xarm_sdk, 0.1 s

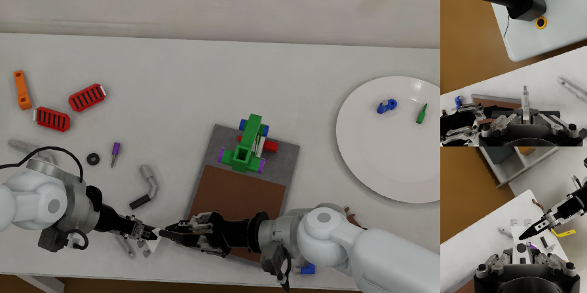R 383 113 80, 6 90 -44, 46 36 81, 29. L 374 155 76, 2 -55 -84, 28 80 -52, 12. Camera 113 -1 1092, 42 3 -91, 8 -100 0
right.set_servo_cartesian([382.5, 112.9, 80.3, 118.3, -23.2, 164.4])
right.set_gripper_position(273)
left.set_servo_cartesian([373.8, 154.8, 76.4, -148.0, 9.9, 166.7])
left.set_gripper_position(113)

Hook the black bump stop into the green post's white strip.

right.set_servo_cartesian([381.5, 119.6, 77.5, 118.1, -23.3, 164.5])
right.set_gripper_position(269)
left.set_servo_cartesian([373.7, 154.9, 76.4, -148.0, 9.9, 166.6])
left.set_gripper_position(0)
